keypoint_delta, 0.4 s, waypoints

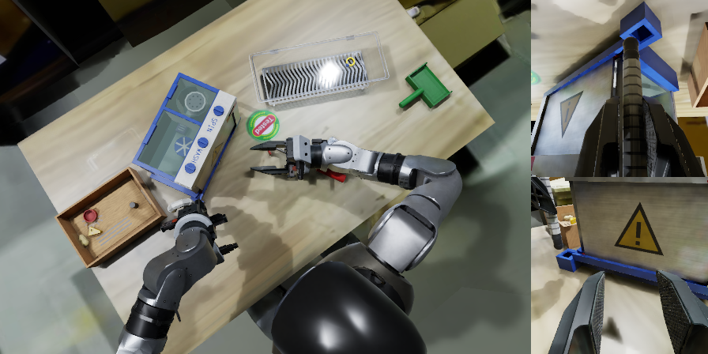R -20 758 159, -100 3 -1, -1 1 100, 35. L -138 735 60, -17 84 52, -93 3 -36, 13. Camera 835, 0 99 16, 100 0 0

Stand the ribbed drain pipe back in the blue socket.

R500500500500500495500500504 L495496501504493511481495501
